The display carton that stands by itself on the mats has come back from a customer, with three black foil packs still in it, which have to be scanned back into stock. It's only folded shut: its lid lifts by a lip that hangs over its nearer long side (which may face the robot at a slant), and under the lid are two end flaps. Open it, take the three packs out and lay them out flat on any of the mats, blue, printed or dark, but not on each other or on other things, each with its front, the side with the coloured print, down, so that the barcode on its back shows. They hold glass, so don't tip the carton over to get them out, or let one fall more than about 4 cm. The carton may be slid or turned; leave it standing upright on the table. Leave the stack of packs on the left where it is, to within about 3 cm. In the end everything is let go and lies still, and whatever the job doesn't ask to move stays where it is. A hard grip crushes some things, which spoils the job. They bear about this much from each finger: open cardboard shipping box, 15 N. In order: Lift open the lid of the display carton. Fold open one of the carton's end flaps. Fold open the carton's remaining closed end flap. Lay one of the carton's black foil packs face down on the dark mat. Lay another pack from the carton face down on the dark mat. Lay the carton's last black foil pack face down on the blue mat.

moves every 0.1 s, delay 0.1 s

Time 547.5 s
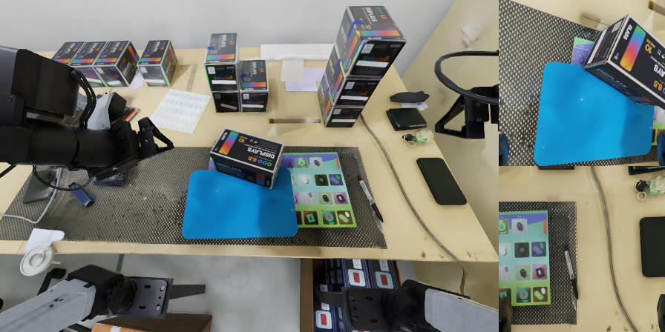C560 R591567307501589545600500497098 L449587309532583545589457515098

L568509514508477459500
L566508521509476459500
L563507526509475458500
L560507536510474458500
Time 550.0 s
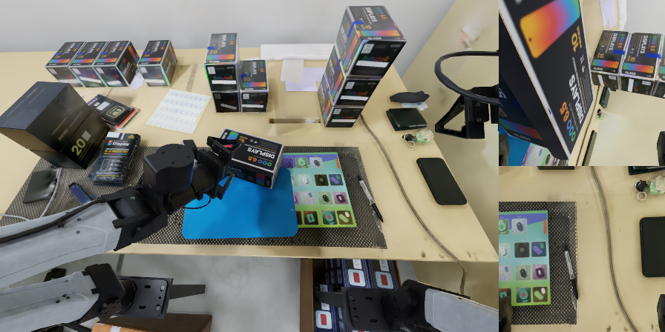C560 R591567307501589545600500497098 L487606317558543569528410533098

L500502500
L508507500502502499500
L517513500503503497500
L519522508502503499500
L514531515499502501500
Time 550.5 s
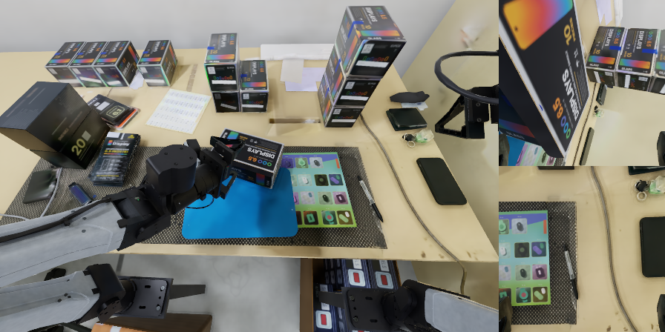C560 R591567307501589545600500497098 L490607318560541568527409531098

L508524521499500502500
L508510524500500500500
L507498521
L505498515501501499500
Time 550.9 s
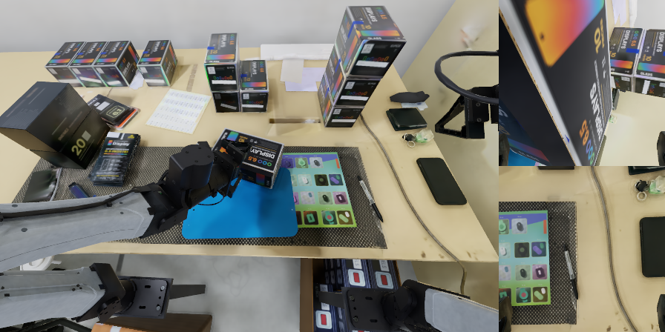C560 R591567307501589545600500497098 L493614322558545568530411534098

L502502507
L500504504497501502500
L499501503497501502500
L498498502496501502500
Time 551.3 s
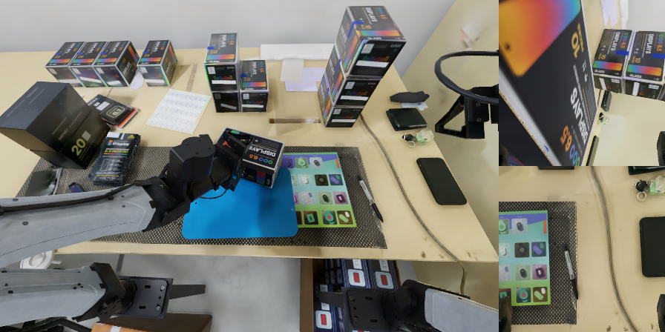C560 R591567307501589545600500497098 L494611325559543569529410532098

L497492501497501502500
L497486501497501502500
L499480504498501501500
L500480507497502502500
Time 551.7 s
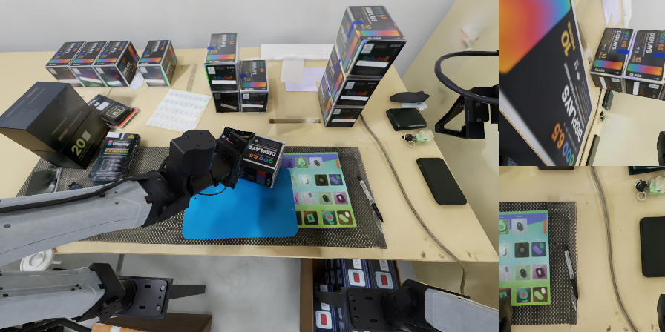C560 R591567307501589545600500497098 L495607325558545567530411534098

L502480511495502503500
L503479514494503505500
L507480519492505506500
L510486523491508507500
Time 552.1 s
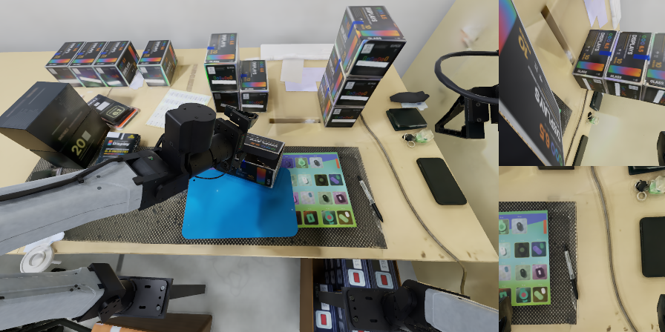C560 R591567307501589545600500497098 L497594330559545567530410533098

L514501531488510510500
L517515536485511512500
L519526540485511513500
L519531540485511512500
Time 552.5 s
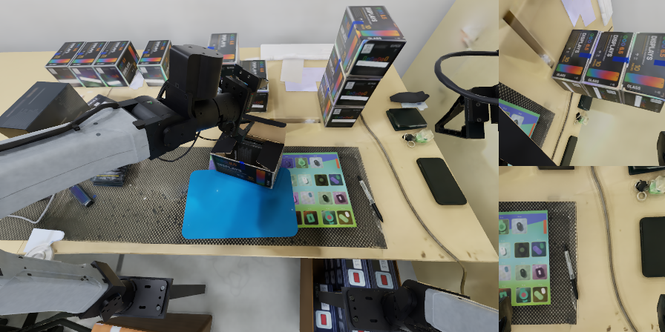C560 R591567307501589545600500497098 L503583344561548563535412534098

L517540538486511512500
L516545536486511511500
L513550530488510510500
L511552525489509508500
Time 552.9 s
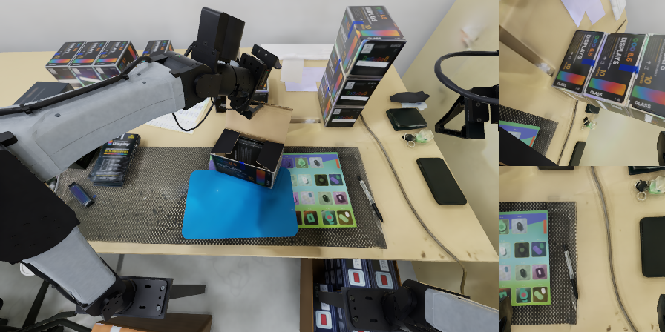C560 R591567307501589545600500497098 L510585359562557555544418536098

L508551511490511508500
L507548502491513507500
L499533469492528506500
L492518441494542504500
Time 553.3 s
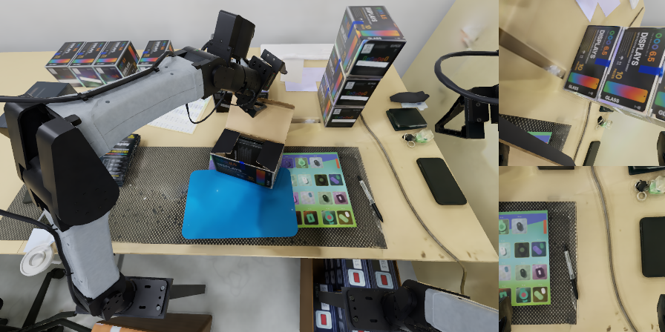C560 R591567307501589545600500497098 L514593363563562546552422534098

L483514424495549503500
L477509415497551501500
L479519422496542500500
L480536430494533501500
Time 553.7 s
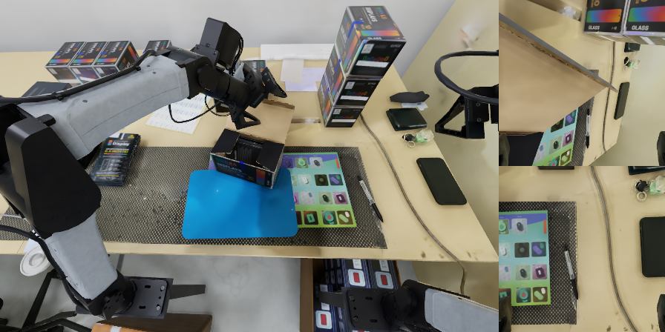C560 R591567307501589545600500497098 L510595347574565517565424510098

L485538450492521501500
L490529469492513501500
L494513483494507499500
L495508487494505499500
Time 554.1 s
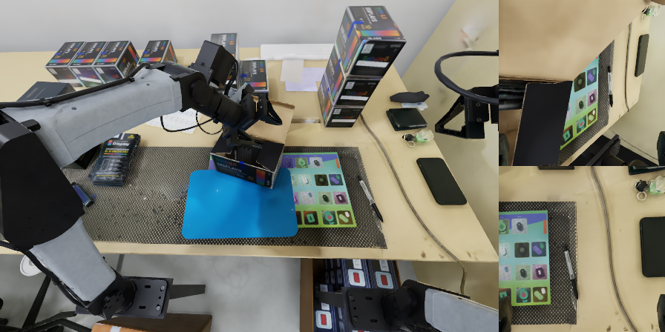C560 R591567307501589545600500497098 L507602335574567501567426497098

L495509488493503499500
L495509489493502499500
L495509490493501500500
L495508493495501500500
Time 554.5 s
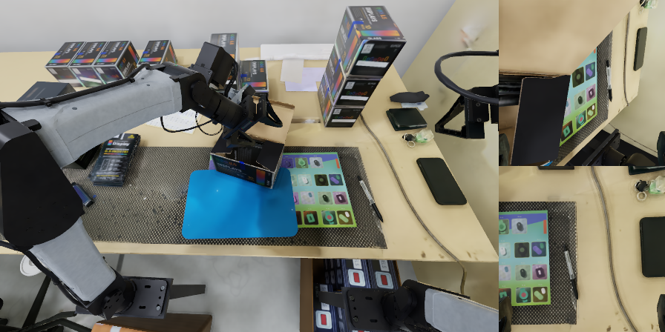C560 R591567307501589545600500497098 L507602334575566498566425497098

L497504496497500500500
L498502498
hold
hold
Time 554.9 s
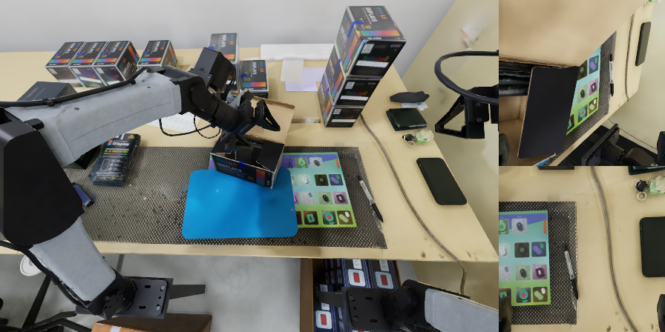C560 R591567307501589545600500497098 L506604332575566495566425499098

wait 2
L499507505501500500500
L497514509503500499500
L500521510502500499500
L506524510502499499500
L514518507
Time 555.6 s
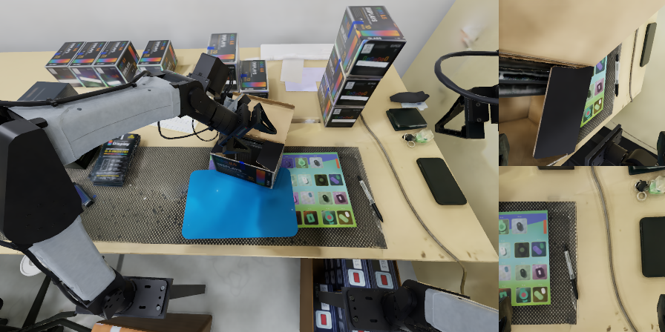C560 R591567307501589545600500497098 L504607332575566495567425501098

L519517504501500499500
L523516501
L527515498
L526516497
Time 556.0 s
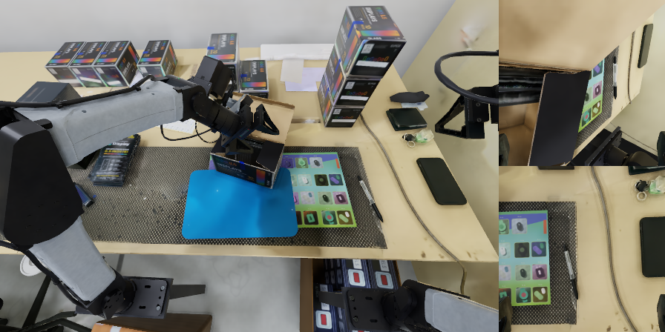C560 R591567307501589545600500497098 L507607332576565496565424499098

L522517499499499503500
L516514502498498503500
L512510503498498504500
L512504502498499504500
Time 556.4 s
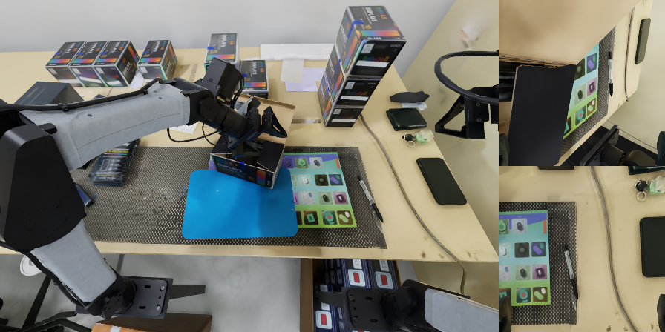C560 R591567307501589545600500497098 L510607330576565495565424499098

L512498502498499504500
L513494502498499503500
L512493504498498503500
L515493504498497503500
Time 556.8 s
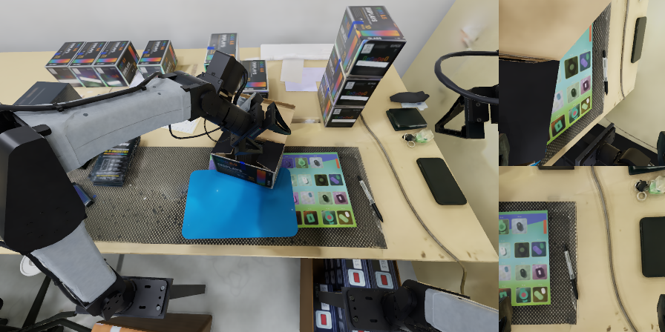C560 R591567307501589545600500497098 L512603329576565494565424498098

L519493503499497503500
L523495503499497503500
L525498503499497504500
L527504504499497504500
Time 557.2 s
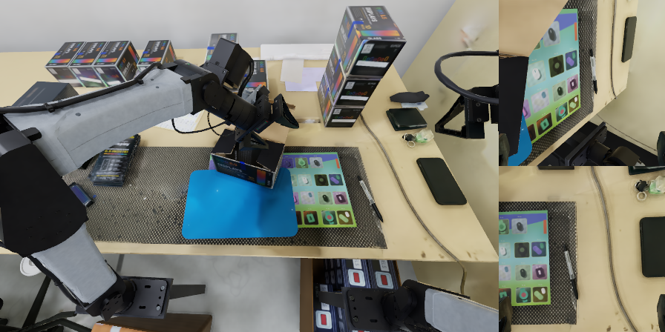C560 R591567307501589545600500497098 L516597328577564495564423498098

L527509504499497504500
L528515504499497504500
L528517504500496503500
R477504506499503507500 L526522500500498504500
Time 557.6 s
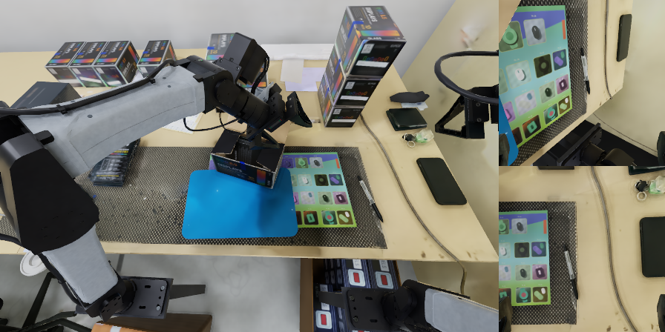C560 R591567307501589545600500497098 L523596327576564494564424498098

R454508512499506513500 L523525497499500504500
R436512517498509519500 L489507501500500505500
R433515520497513522500 L454488505499500506500
R436515522497517523500 L425474505505498513500
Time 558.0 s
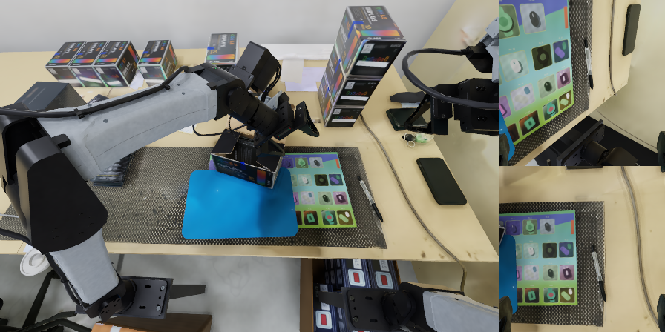C560 R577569310492590544599511497098 L525599324574567491567426499098

R435514524497518524500 L409461503510497517500
R433513524497518525500 L407460493516498521500
R432513525498517526500 L409469487517499525500
R432513525498517527500 L408479485517499527500
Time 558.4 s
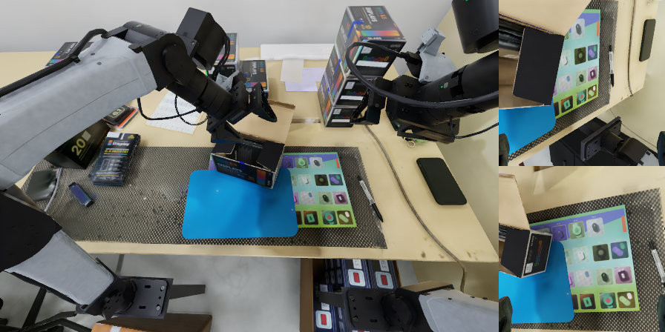C560 R556574316479588542594529485098 L498586325565576501576435497098

R432512525498517527500 L405487487515498529500
R431511527498516527500 L403491487514498530500
R430510527498515527500 L402492487513499531500
R430511527498515527500 L402492488513499531500
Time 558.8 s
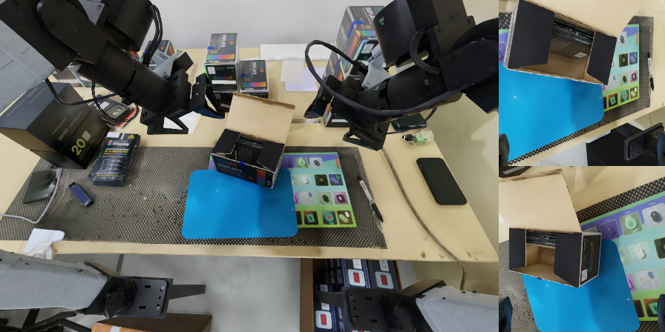C560 R535580321465584542583548473098 L470575321548586518588453490098

R430511526498515527500 L403491488514500530500
R430511526499515527500 L403490490514500530500
R431512527499514527500 L404488491514501530500
R433518529500512524500 L405488492512497527500
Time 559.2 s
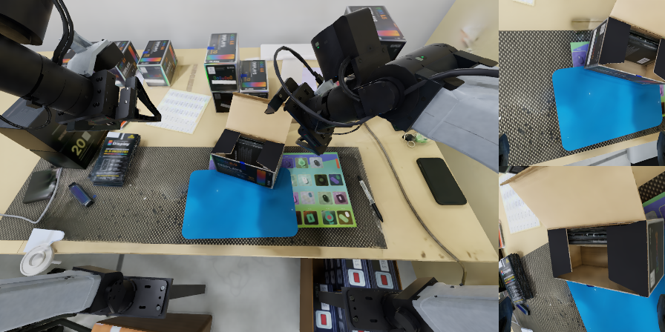C560 R515586327453576545567563462098 L441568318527590535596476489098

R435523531500511521500 L406488492510492524500
R441533533501508515500 L436494495506495518500
R445541534502506511500 L467500499502499512500
R465526527503505507500 L491504503499503508500
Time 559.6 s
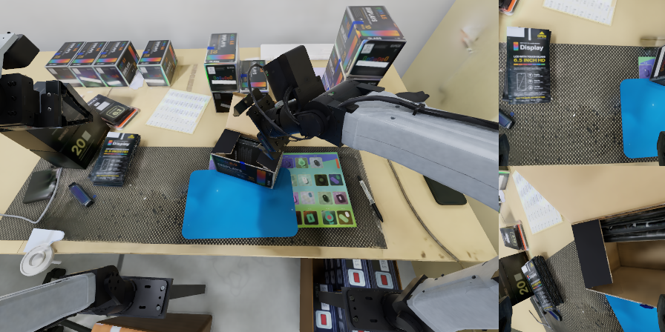C560 R496598334445570545554571455098 L415563314506588547600494498098

R481507520504505506500 L495504505499502506500
R491486514506504505500 L495503505499501505500
R494481512507503505500 L495503505499500504500
R495484510506503503500 L496503505499500504500
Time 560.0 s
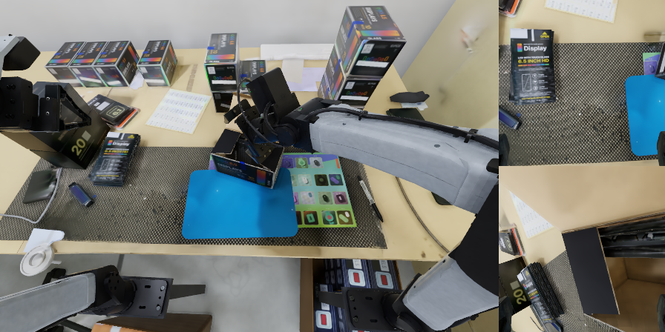C560 R490606337444569545551572453098 L414564314505588547600497495098

R496486509505503503500 L497502505
R497487507504502503500 L498502505
R497489505503501502500 L498501505
R497491503 L498500504
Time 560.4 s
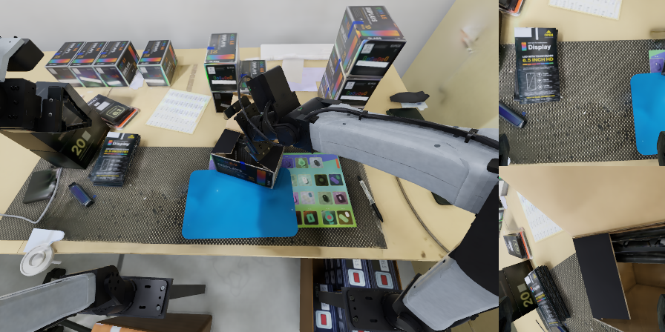C560 R490604339444567549549574454098 L414565314502589545600500495098

R498494501 L499498503
R499498499 L500497502
L500497502
L500497502
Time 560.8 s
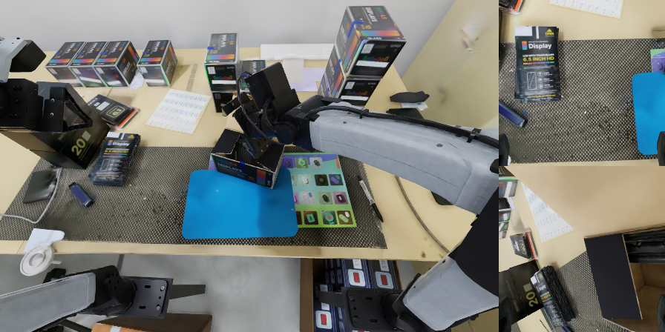C560 R489603340443565550548576455098 L413565314502589545600500495098

L500498502
L500498501
L500498501
hold
hold
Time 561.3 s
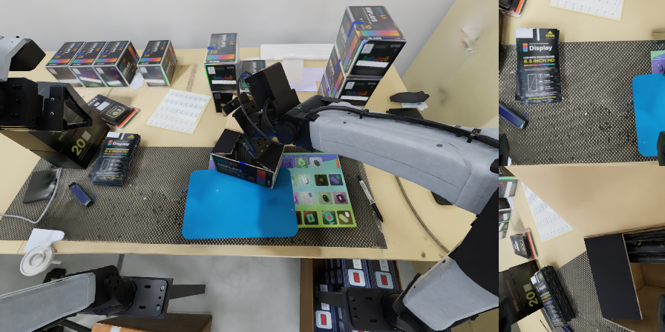C560 R489602340443565550548576455098 L413565315502589546600500495098

hold
R497507499501499501500
R493515500502498502500
R493523501501498501500
R495533502498499499500
R492533503496499498500
R489535503495500496500
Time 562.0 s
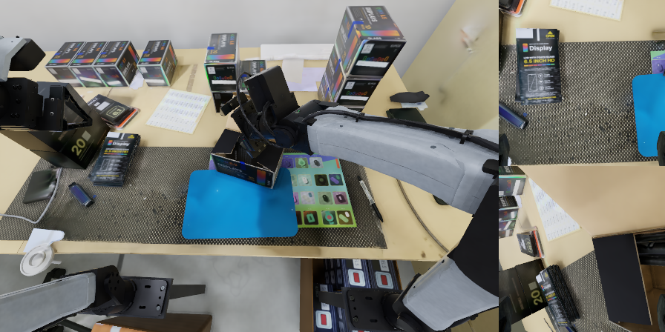C560 R487603341441562552546578458098 L413565315502589546600501495098

R485530503495500496500
R481519506497500498500
R482511508
R486512507497500498500
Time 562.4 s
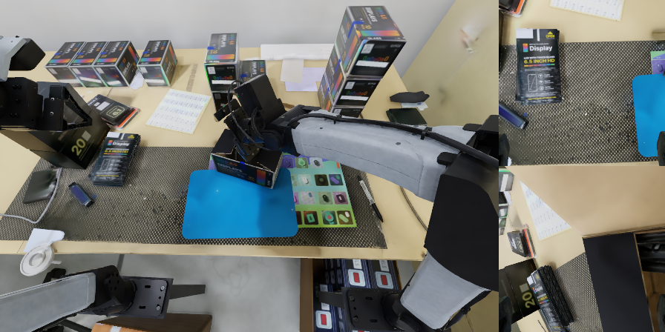C560 R482608342441564550548577457098 L413565315502589546600501495098

R492511504496500497500
R495508501496500496500
R497503499496500497500
R498500499496500497500
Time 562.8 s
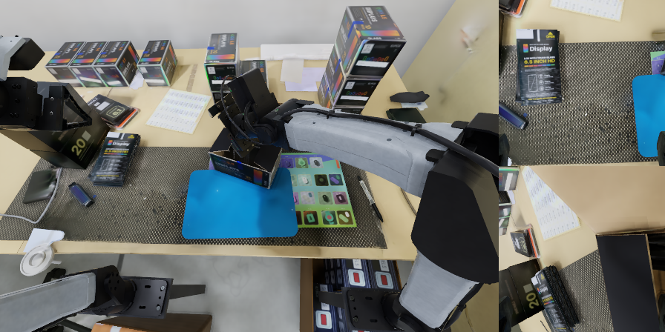C560 R479606343442564550548577457098 L413564315502589546600501495098

R498499500496500497500
R497498501496501496500
R494498503496501496500
R491501504495501496500
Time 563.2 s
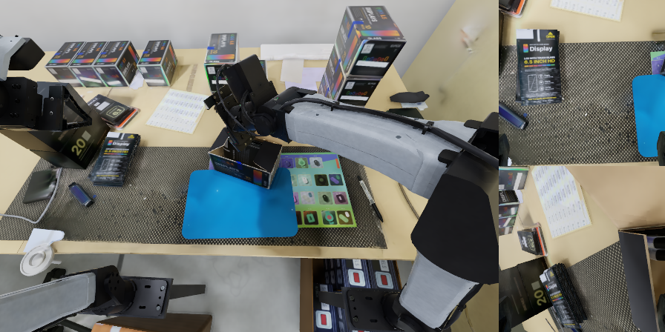C560 R478599344441563550547578458098 L413564315502589546600501495098

R488509506495500495500
R488516506494501494500
R486522507493501494500
R485524508494501495500
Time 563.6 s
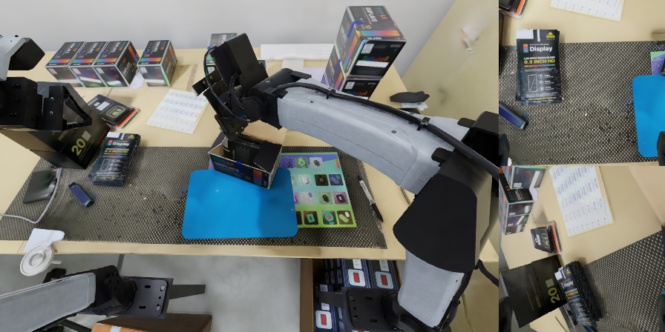C560 R473592347440561551546579459098 L413564315502589546600501495098

R484526509494501495500
R484528510495501495500
R485532509495501495500
R486536507495500496500
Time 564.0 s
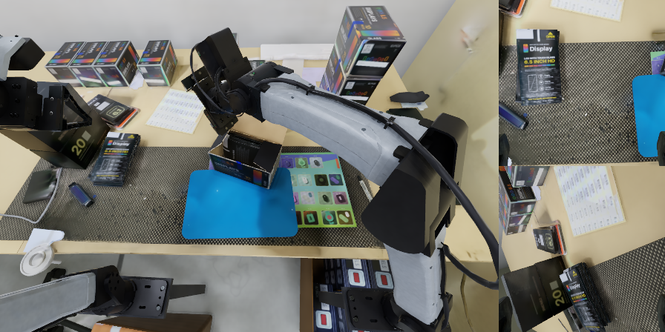C560 R467592351440561551546579459098 L413564315502589546600501495098

R492535503495500495500
R496530501495501495500
R499524501496501496500
R500520501497501497500
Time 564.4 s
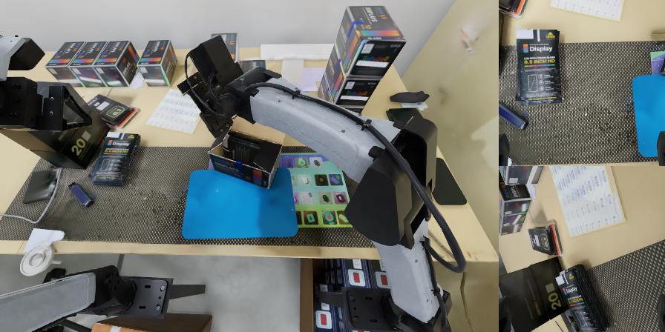C560 R464596351440563550547578459098 L413564315502589546600501495098

R501521501497501497500
R501522501497501496500
R501521501497500497500
R500519500497500497500
